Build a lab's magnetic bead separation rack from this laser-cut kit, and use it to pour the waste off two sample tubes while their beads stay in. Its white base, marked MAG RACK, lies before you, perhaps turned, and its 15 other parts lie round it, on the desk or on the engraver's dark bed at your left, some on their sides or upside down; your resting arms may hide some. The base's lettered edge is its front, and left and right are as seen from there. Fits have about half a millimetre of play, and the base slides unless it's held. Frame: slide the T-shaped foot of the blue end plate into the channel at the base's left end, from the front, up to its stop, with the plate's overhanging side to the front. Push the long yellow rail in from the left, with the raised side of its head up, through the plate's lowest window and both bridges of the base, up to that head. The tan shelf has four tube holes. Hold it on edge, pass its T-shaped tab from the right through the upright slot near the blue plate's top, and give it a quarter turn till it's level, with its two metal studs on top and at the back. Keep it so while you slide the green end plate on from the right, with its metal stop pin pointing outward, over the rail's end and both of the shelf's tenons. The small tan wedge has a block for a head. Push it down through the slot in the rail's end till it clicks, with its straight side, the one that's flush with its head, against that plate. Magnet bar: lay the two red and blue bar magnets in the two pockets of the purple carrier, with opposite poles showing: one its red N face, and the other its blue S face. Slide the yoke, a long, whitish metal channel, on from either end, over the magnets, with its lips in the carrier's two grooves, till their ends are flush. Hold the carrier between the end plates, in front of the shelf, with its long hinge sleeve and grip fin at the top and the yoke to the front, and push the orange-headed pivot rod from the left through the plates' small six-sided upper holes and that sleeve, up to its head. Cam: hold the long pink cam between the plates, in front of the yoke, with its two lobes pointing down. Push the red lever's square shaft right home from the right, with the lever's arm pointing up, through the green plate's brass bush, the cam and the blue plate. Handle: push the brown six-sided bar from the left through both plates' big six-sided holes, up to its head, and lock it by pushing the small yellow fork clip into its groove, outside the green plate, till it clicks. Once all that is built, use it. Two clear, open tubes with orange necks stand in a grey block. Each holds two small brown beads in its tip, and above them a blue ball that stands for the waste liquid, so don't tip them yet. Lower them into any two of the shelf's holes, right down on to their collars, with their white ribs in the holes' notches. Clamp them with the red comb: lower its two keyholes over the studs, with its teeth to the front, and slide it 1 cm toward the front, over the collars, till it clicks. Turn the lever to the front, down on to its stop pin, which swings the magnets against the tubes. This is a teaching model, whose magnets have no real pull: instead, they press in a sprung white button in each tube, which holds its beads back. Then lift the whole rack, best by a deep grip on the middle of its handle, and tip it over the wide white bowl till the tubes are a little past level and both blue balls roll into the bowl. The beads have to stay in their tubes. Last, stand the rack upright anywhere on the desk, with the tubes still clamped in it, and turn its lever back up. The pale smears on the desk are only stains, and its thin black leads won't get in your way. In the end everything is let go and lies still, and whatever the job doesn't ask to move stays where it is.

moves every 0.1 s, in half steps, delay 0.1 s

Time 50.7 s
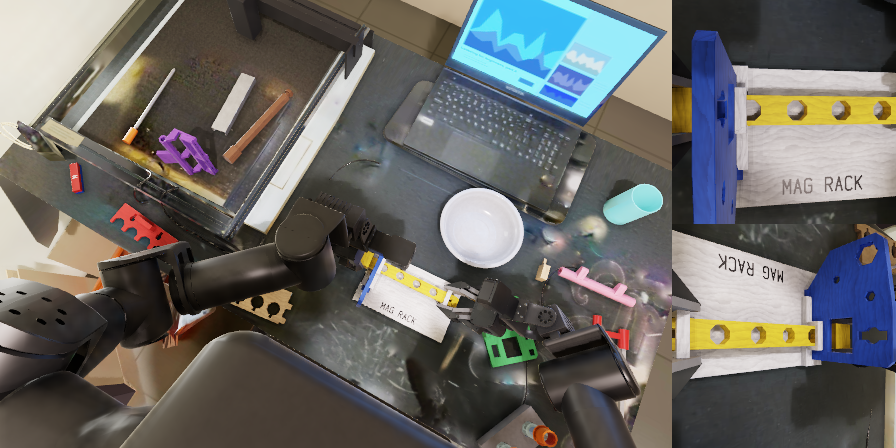C574 R557719273436570530543500590035e586635185 L515718294523597489455500411032e430653264

L508498498
L507500496
L509500495
L511500494
L511500494
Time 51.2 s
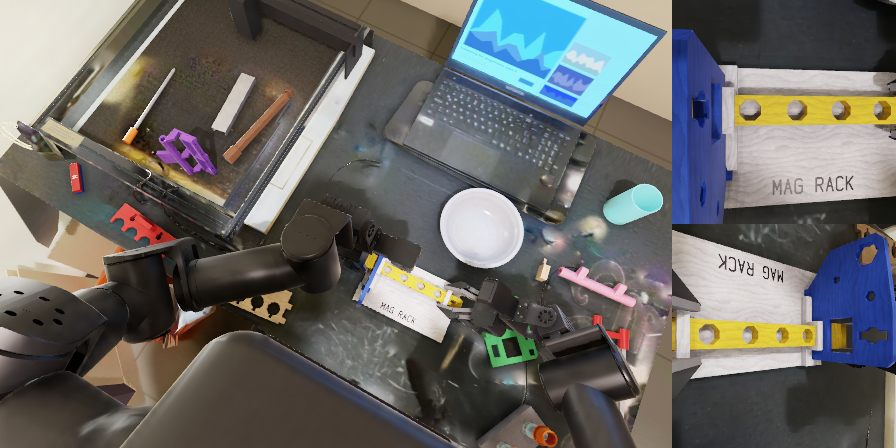C574 R557719273436570530543500590035e586635185 L517718293522597489455500411032e431652266

L509500495
L507500496e502496512
L507500496e499496512
L505498497
L505498497
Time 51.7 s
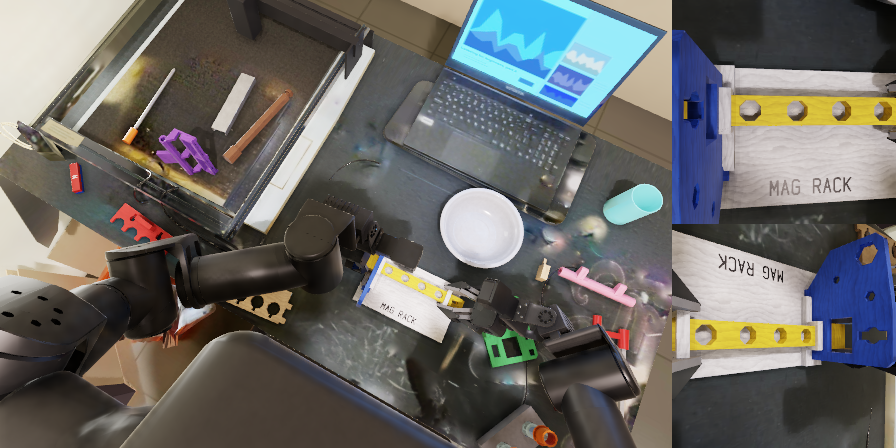C574 R557719273436570530543500590035e586635185 L517718293522597489456500410032e431652267

L507500496
L507500496
L505498497
L505498497
L507500496499502498517
L507500496499502498517
L505498497499502498514
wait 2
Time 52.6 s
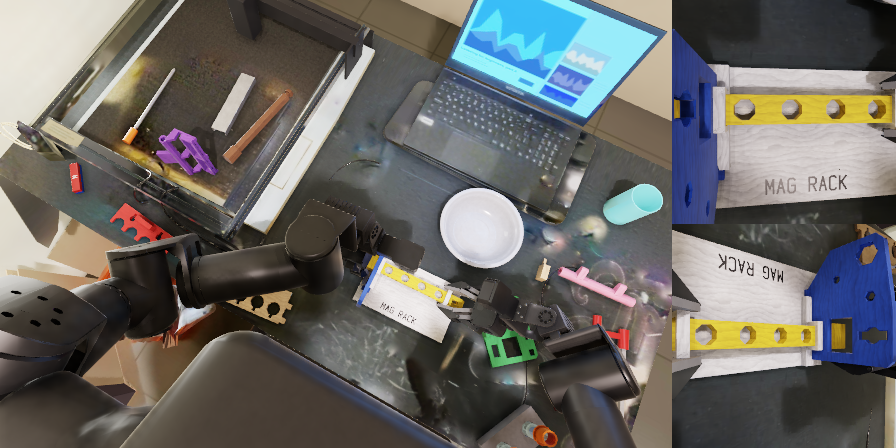C574 R557719273436570530543500590035e586635185 L518718293522597488455500411047e431652268

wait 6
L493470504
L487442505
L469432501502500499540
L452434491502502499540
L442438485500500500528
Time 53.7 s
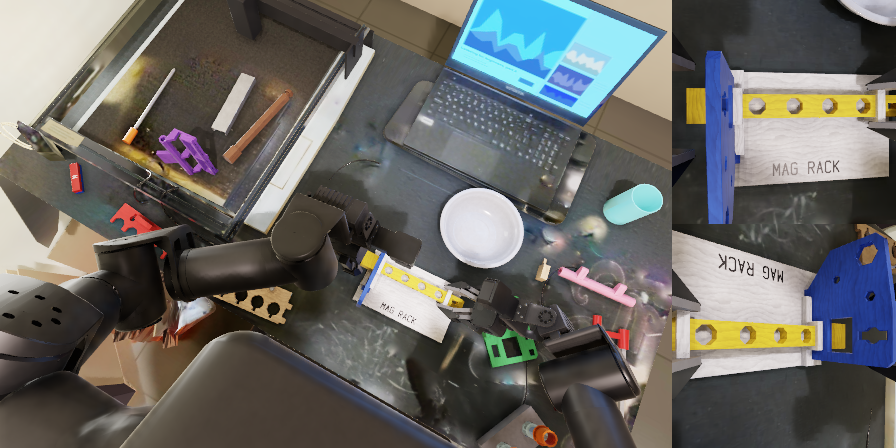C574 R557719273436570530543500590035e586635185 L515708293523597488455500411058e428651270

L441440484500500500510
L440440485
L440440485e443466533
L464466492e465476528
L488490499
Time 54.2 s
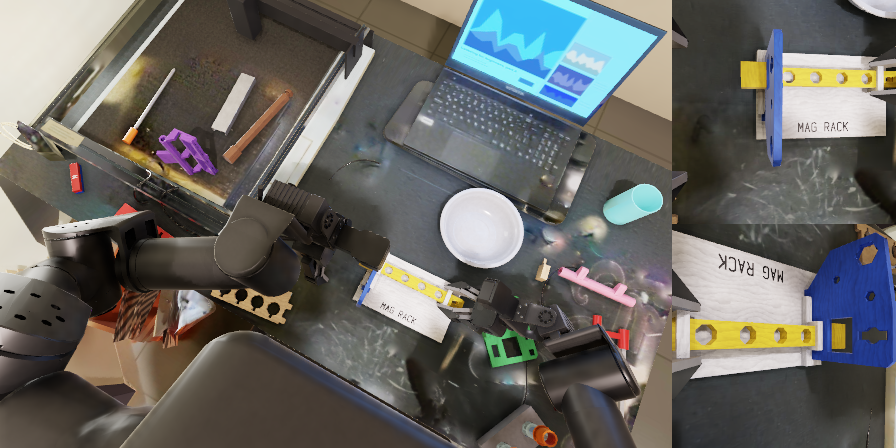C574 R557719273436570530543500590035e586635185 L501692289523596487455499411086e413645274

L499500498
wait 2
L487512498502498504500e493500495
L453540493502494508500e466498479
L409574483502490512500e435494458
L369594470503488519500e410484441
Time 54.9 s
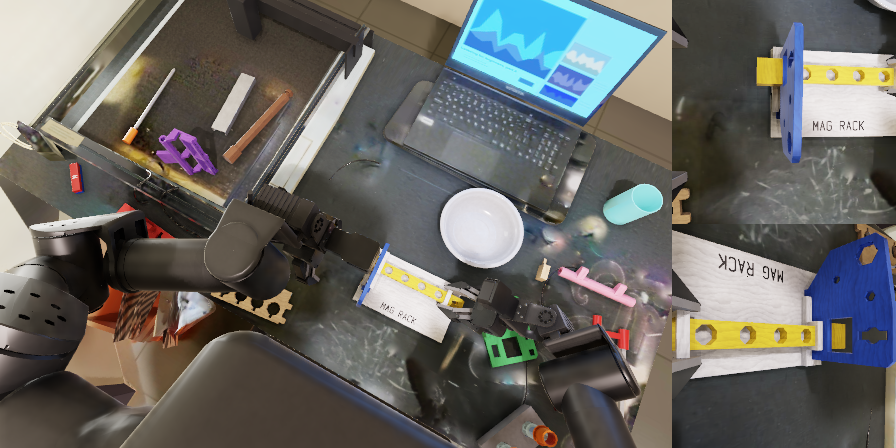C574 R557719273436570530543500590035e586635185 L494695289521597491457501410086e407643273

L345598456506490524500e402472434
L336588447507494526500e404460438
L347570446506498524500e415454448
L374550451503502519500e434456460
L420528465499502512500e458470477
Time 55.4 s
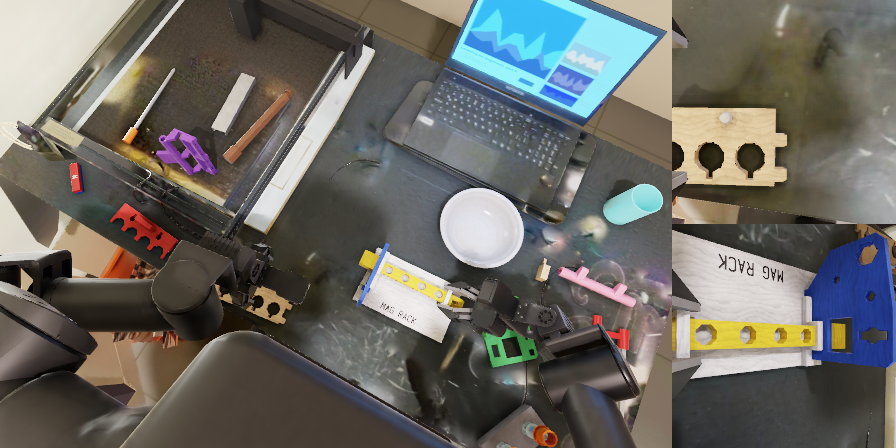C574 R557719273436570530543500590035e586635185 L459715281504600500462502407086e386636260

L463512481498500505500e483486489
L490502494
hold
hold
hold
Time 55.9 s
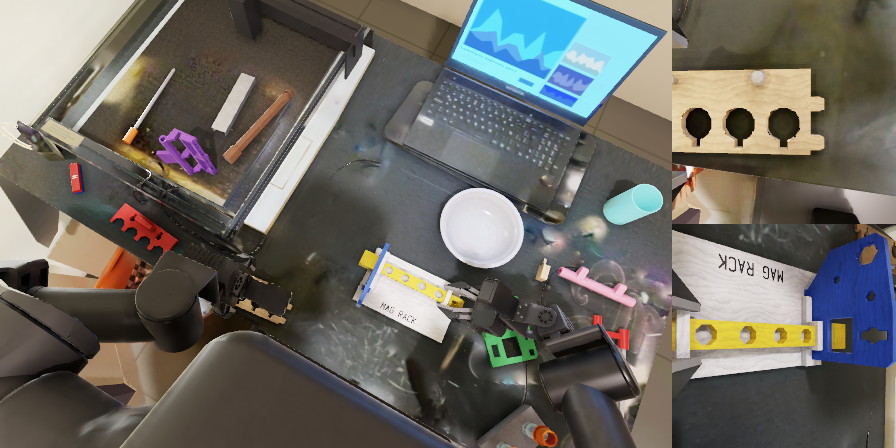C574 R557719273436570530543500590035e586635185 L451718278500600500462500408086e382632257

L499508498
L499514498
L497514499
L499512498
L500512500
L499512498
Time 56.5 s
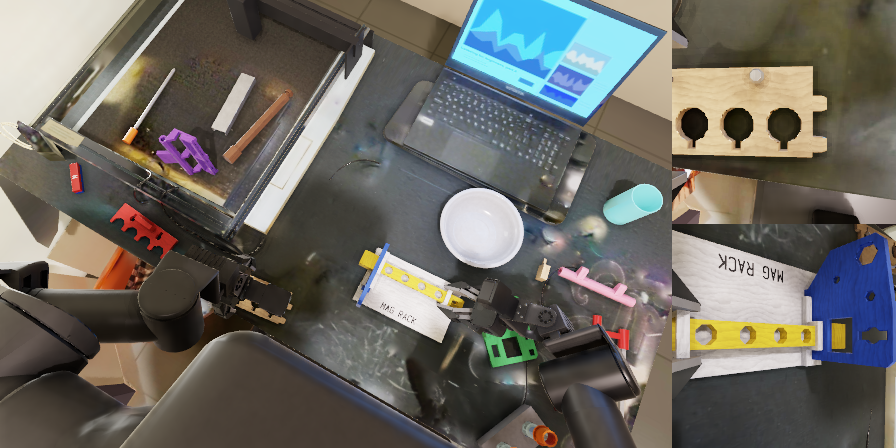C574 R557719273436570530543500590035e586635185 L451720278500600500462500408086e382633257

L499512498
L499512498
L499510498
L500510500
L502510499
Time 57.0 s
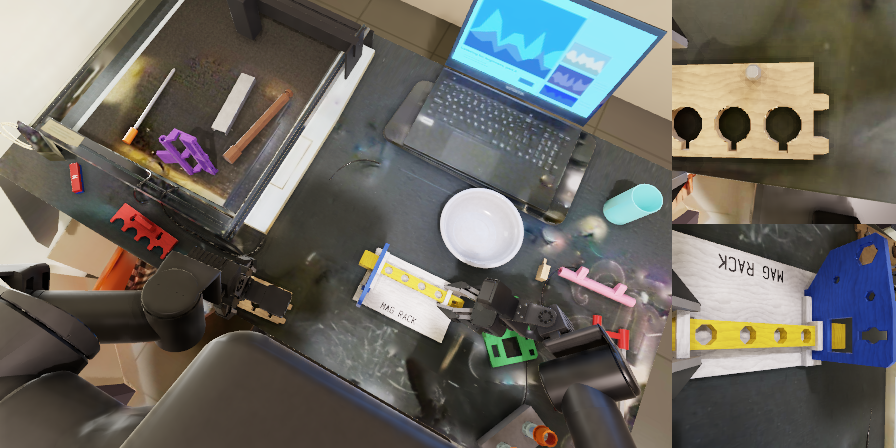C574 R557719273436570530543500590035e586635185 L451722278500600500462500408086e382634256

L502510499
L500510500
L500510500
L500508500
L502508499
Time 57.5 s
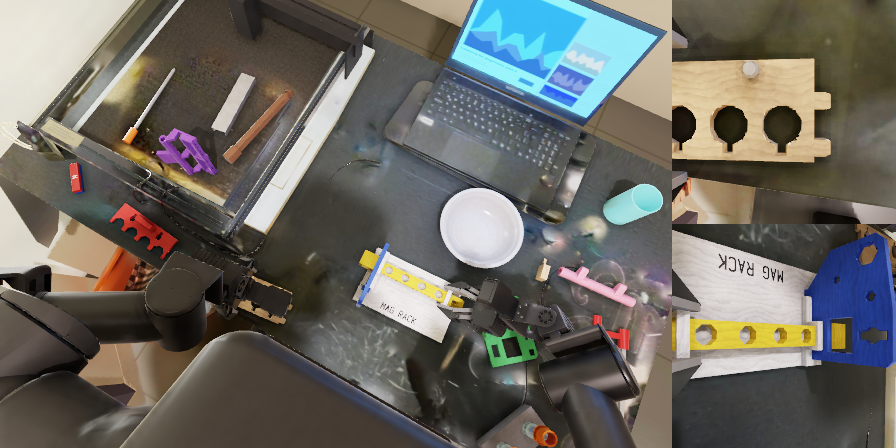C574 R557719273436570530543500590035e586635185 L451725278500600500462500408086e383634255

L500510500
L500508500
L500504500500500500460
L502502499500500500460
L502500499498500501460
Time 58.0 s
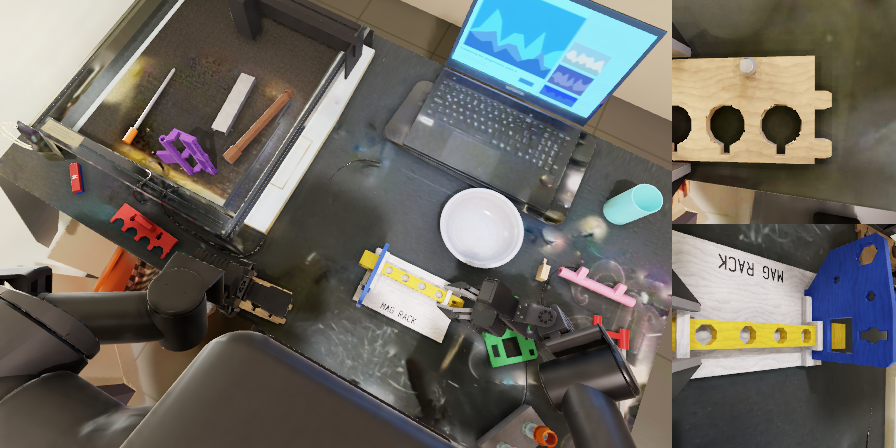C574 R557719273436570530543500590035e586635185 L451726278500600500462500408074e383635255

L500500500498500501460
L500502500500500500460
L500502500501500502460
hold
hold
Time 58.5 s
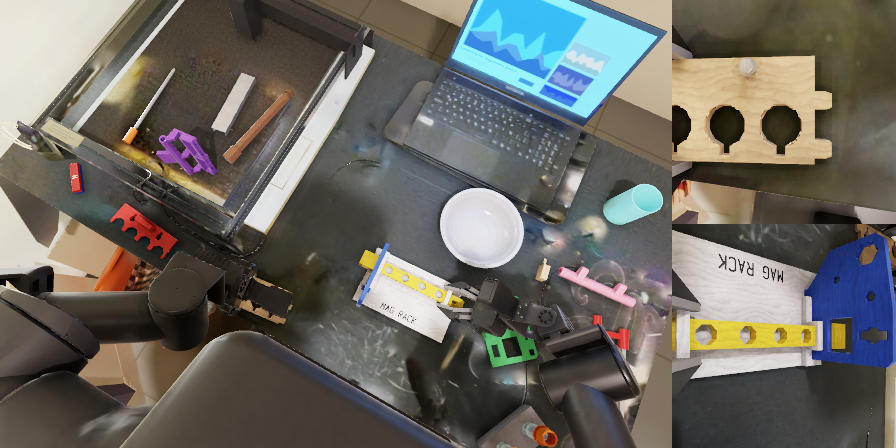C574 R557719273436570530543500590035e586635185 L451726278499600500461499408071e384635255

hold
hold
R500500500500500500517
R500500500500500500517
R500498500500500500515
R503494505502500499505
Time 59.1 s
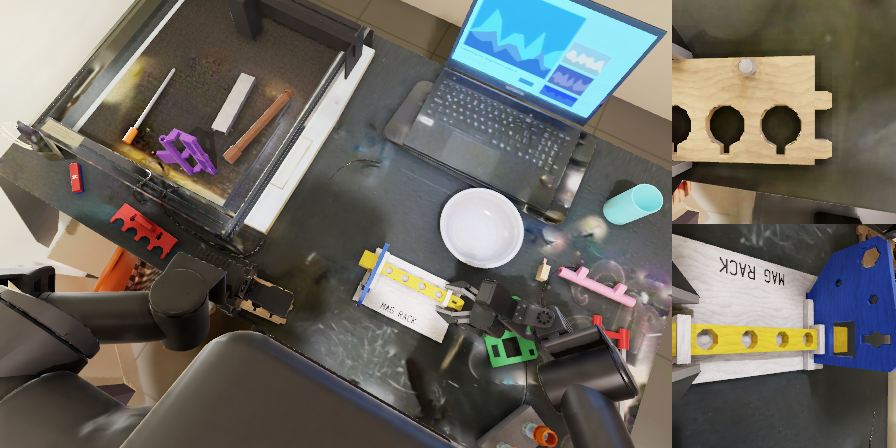C574 R557719272436571530543501590048e586635184 L451726278499600500461499408071e384635255

R503494505
R503494505
R503494505
R503494505
R503496505
R503496505
R503496505
R503496505
R503496505
R503496505
R502498504
hold
